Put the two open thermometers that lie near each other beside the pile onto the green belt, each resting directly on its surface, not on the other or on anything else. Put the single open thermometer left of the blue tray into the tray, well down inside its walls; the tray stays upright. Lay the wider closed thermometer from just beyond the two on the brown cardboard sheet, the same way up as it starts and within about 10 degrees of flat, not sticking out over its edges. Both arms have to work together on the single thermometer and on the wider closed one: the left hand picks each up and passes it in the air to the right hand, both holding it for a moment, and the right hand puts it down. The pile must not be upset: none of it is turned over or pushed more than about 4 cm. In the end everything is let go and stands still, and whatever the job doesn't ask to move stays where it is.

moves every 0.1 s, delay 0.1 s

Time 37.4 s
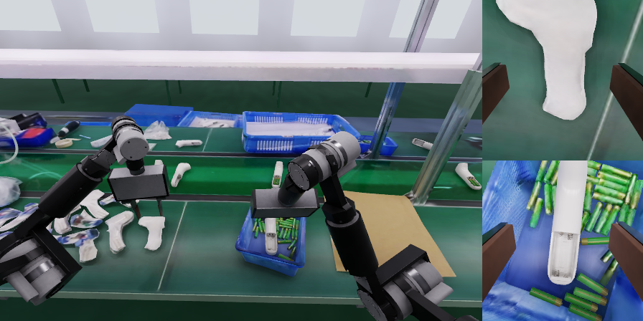C531 R523619367498586551600500504053e573622312 L432634378498600507598500519060e382609330 E500532

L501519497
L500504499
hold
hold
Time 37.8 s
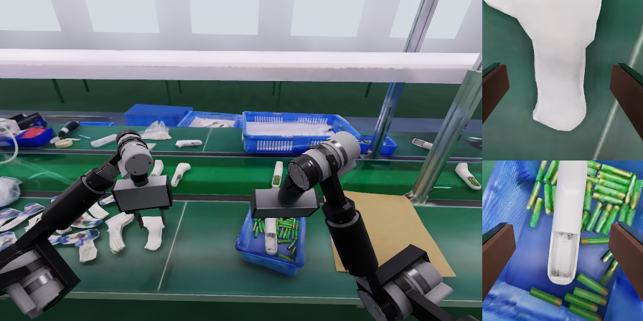C531 R523619367498586551600500504053e573622312 L432640377498600506598500520060e382614327 E500532

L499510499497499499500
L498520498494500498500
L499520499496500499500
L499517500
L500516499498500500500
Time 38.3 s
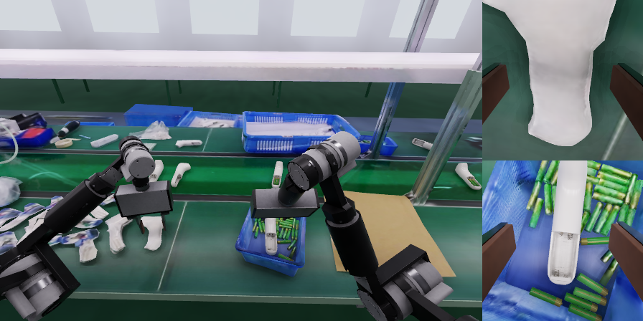C531 R523619367498586551600500504053e573622312 L432648377500600501598500520060e382616326 E500532

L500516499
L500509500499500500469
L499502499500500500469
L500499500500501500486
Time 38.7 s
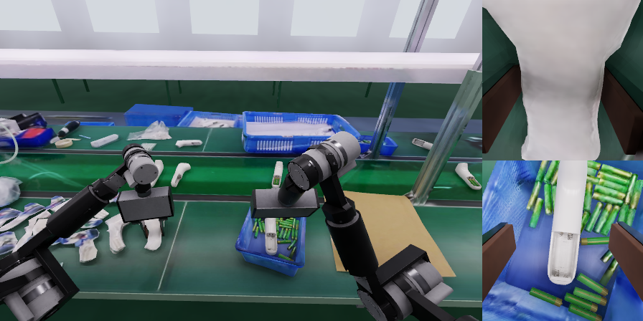C531 R523619367498586551600500504053e573622312 L432651377500600500598500520043e381618325 E500532

L500500500500500500487
L500500500500500500487
L500486500
L500472500
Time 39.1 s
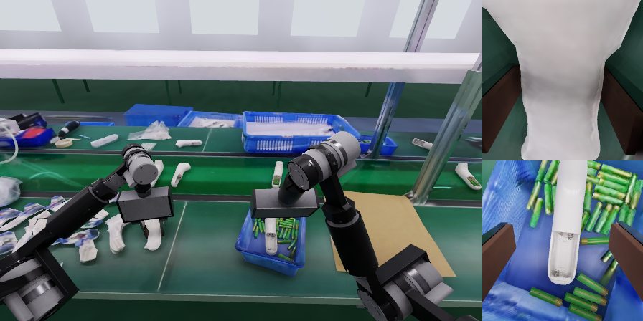C531 R523619367498586551600500504053e573622312 L432647377500600500598501520043e382615327 E500532

L501468501
L501468501
L500482501
L501495501
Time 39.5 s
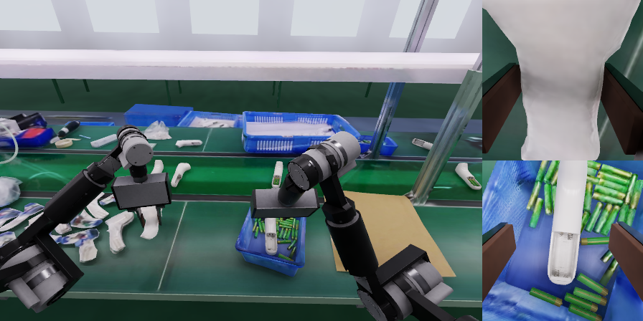C531 R523619367498586551600500504053e573622312 L432637377500600500598500520043e384610329 E500532

L500500500
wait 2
R484497494504491502500 L514489497500494500490
R469495489507481503500 L527478494500489500490
R460494484508474504509 L540476491501483500490
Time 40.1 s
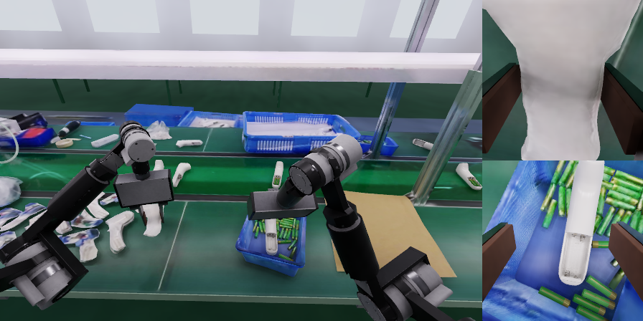C531 R516618365488583555598502519053e573624310 L438633375500600500596501528043e391609330 E500532

R455493482510471505509 L549478489501477500490
R455494482510471505509 L553486488500475499490
R455494482509471505506 L554492488500473499490
R461495484508475504506 L547494489500476500490
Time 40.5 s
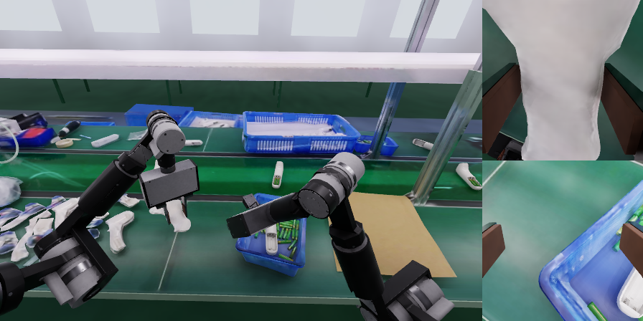C531 R495614357456572554579503561067e575630307 L460626370500600500577500564043e409605329 E500532

R465496485507478504500 L541495489500480500490e527487498
R482498492504488502500 L522498494500490500490e508490502
R498501499 L503499500
hold
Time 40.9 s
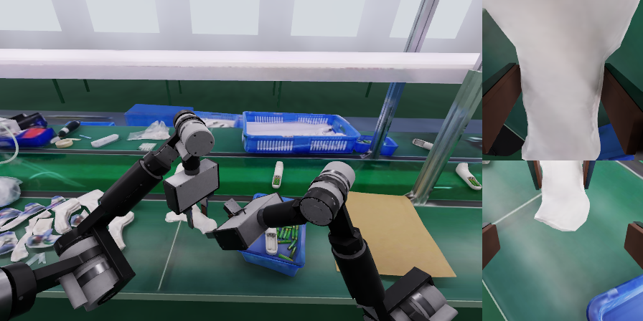C531 R486613353443567548565501576072e576632305 L470625367500600500565500576043e418602328 E500532

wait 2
R492509506
R485518513
R485520513
R486518511500499499500
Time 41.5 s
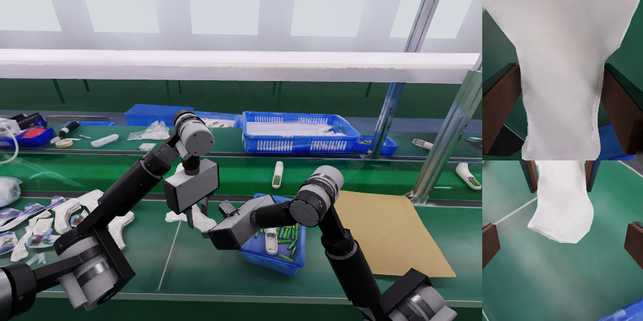C531 R481619358443566549565501576072e576633304 L470625367500600500565500576043e418602328 E500532

R487515509
R489513508
R494507504499500500461e502498503
R499502501499500500461e503497504
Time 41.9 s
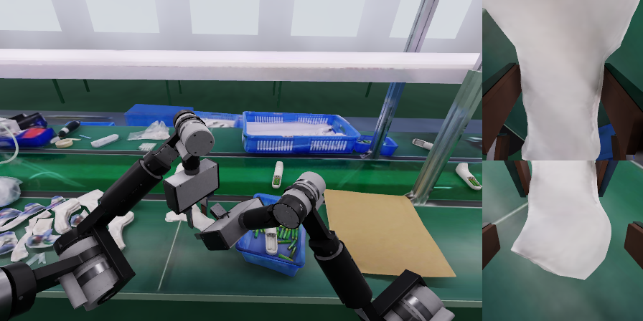C531 R477624361443567548565501576050e575634303 L470625367500600500565500576043e418602328 E500532

R501500501500501500483
R500500500500501500485
R500500500500500500485
R500500500500500500485
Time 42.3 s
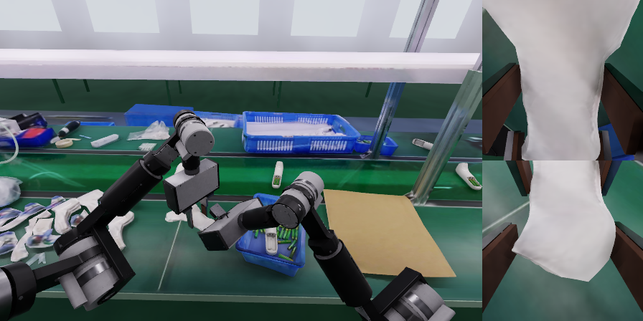C531 R477624361443567548565500576049e576633304 L470625368500600500565500576043e418602328 E500532

hold
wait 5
L500500500500500500524
L500500500500500500524
L500500500500500500510
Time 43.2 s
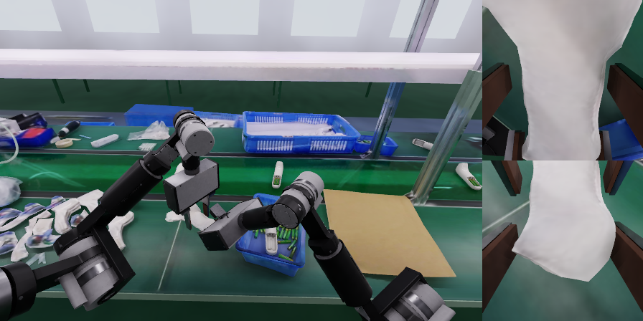C531 R477624361444567548565500576049e576633304 L470625368500600500565500576066e418602328 E500532

hold
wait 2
L497487502
L494474505
L483471507
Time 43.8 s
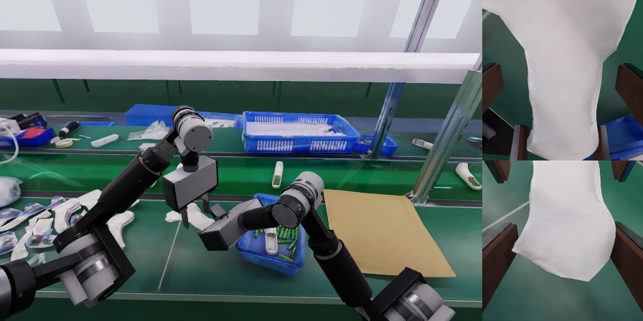C531 R477624361444567548565500576049e576633304 L469620369500600500565500576066e416599330 E500532

L472472507e475479513
R515491492 L470484505e470489511
R529483484 L469495504
R543488494500502500490 L483500501
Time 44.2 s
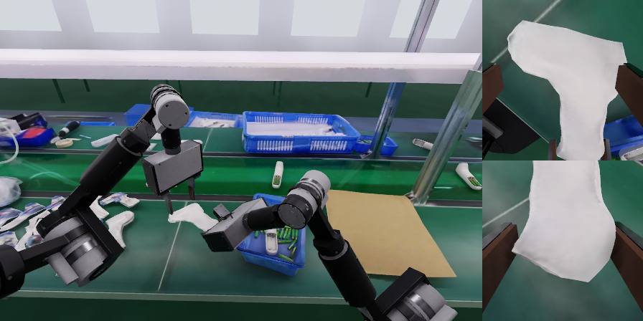C531 R483620357444567548565500576049e580634304 L456612371500600500565500576066e409594333 E500532

R553493504500503499490 L496500500
R558497509500503498490
R556499512500503499490 Le493495503
R557501513499504499490 Le492495503
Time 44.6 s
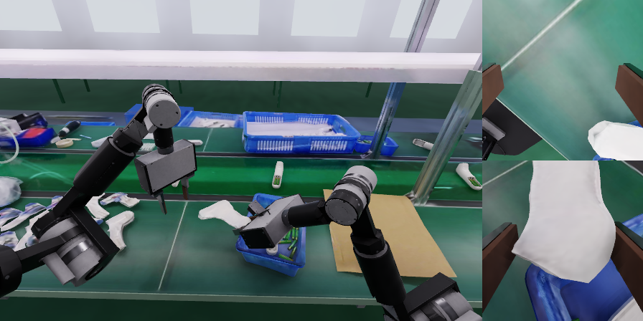C531 R507619360447569550568499573049e593636306 L455612371500600500565500576066e406594334 E500532

R558501512499504499490
R559500512500503498490
R559500513500503498490e531505496
R558500513500503499490e530505494
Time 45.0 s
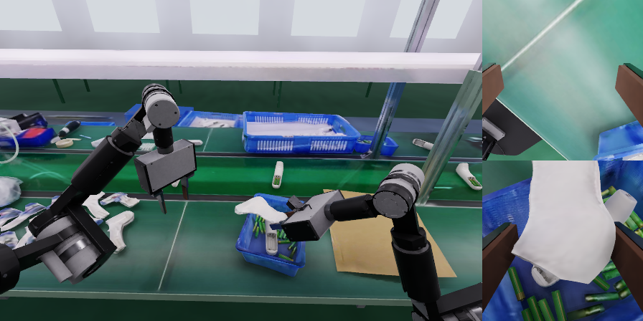C531 R535619365451570552572498570049e610638305 L455612371500600500565500576066e405594334 E500532

R556500511499503499490
R557500512499504498490
R557500512500504499490 Le494495502
R558501512500503499490 Le493495502
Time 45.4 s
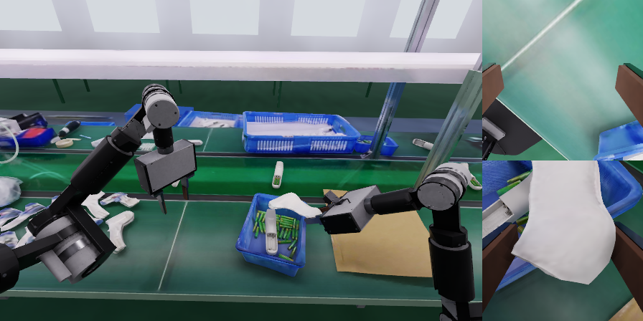C531 R557619369455571554575497566049e623638303 L455612371500600500565500576066e405593334 E500532

R558501512499503498490
R558500512499504498490
R557500512500504499490
R557502511500503499490
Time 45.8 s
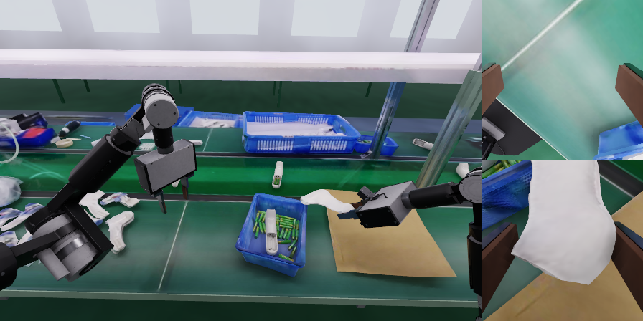C531 R582619374459573555578496563049e638637299 L455612371500600500565500576066e403593335 E500532

R557504510499503498490
R555510509499503499490
R551515508500502499490
R544524505
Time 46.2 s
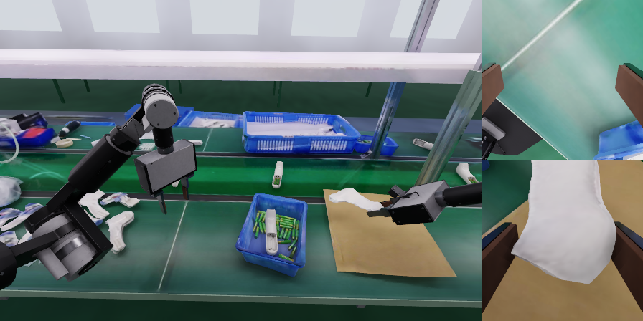C531 R606623378463574556580495560049e651637291 L455612371500600500565500576066e403592335 E500532

R539532503
R531536501
R525536500
R514529499 Le496496502
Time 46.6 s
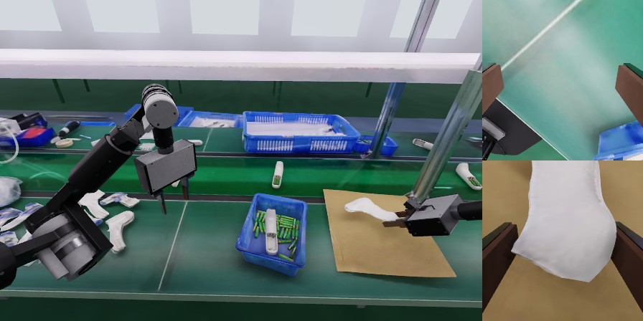C531 R620637379463574556580494560049e657641280 L455612371500600500565500576066e403592335 E500532

R505523498 Le495496502
R501512499500501500520
R500503499499501500520
R500500500499500500508
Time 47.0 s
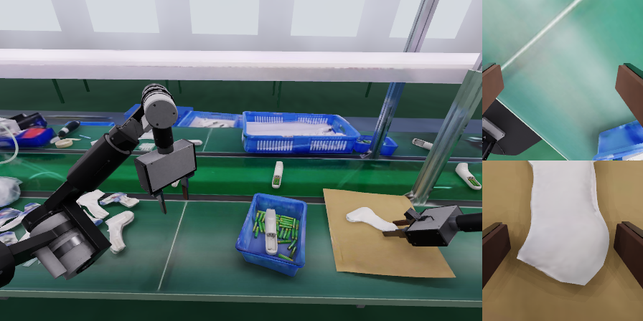C531 R621643379463574556580495559068e658644275 L455612371500600500565500576066e402592335 E500532

hold
hold
hold
hold
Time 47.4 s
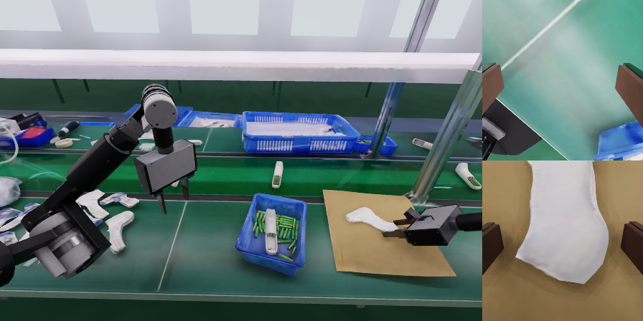C531 R621642378463574556580495559068e658643276 L455612371500600500565500576066e402591335 E500532

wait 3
R503489496
R506477492
R510467490
R512461489
R511465490
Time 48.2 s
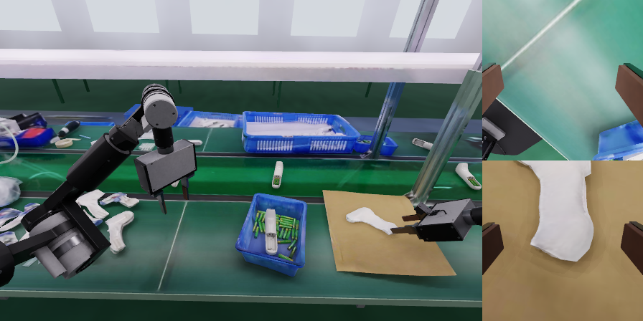C531 R625628373463575555580495560068e661639279 L455612371500600500565500576066e402591335 E500532

R509471492
R504484497
R501495500
hold
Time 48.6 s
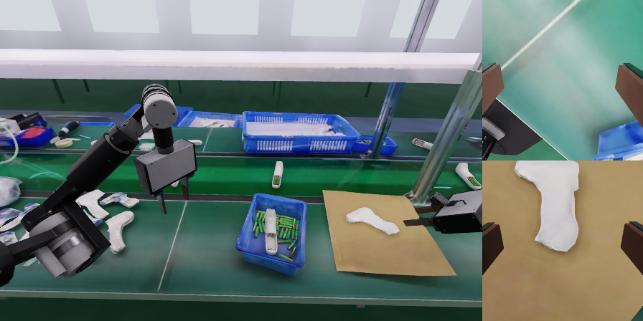C531 R626623372463574556580495559068e663635281 L455612371500600500565500576066e402591335 E500532

hold
hold
hold
hold
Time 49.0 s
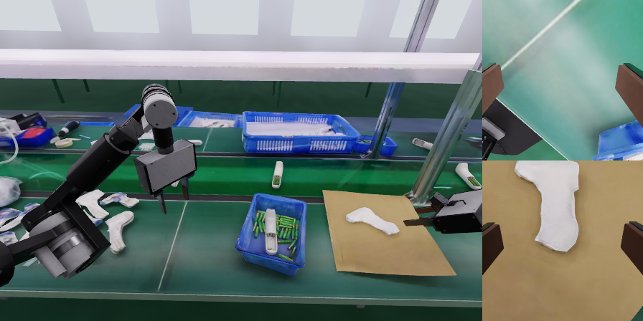C531 R626623372463574556580495559068e663635281 L455612371500600500565500576066e402591335 E500532

hold
hold
hold
hold
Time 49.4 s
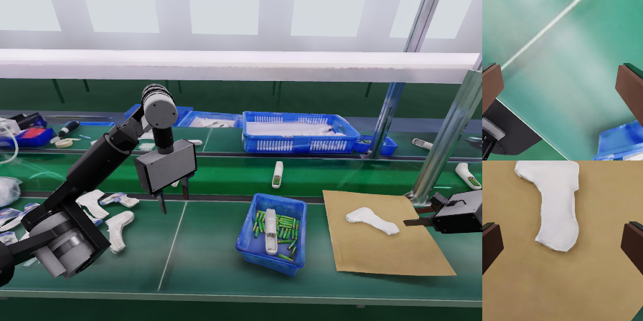C531 R626623372463574556580495559068e663635281 L455612371500600500565500576066e402591335 E500532

hold
hold
hold
hold
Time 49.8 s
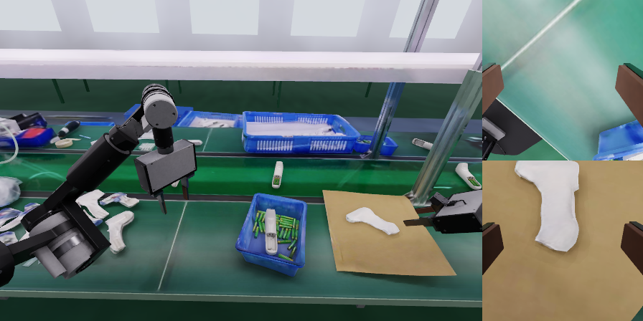C531 R626623372463574556580495559068e663635281 L455612371500600500565500576066e402591335 E500532

done
